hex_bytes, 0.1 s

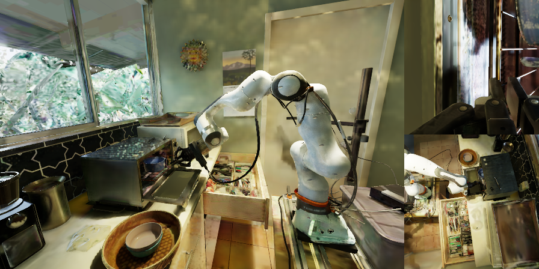R -178 349 858, -88 47 -6, -47 -88 10, 10. Camera 495, -1 21 98, 100 4 0

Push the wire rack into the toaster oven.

7EE82383F800800800FF4
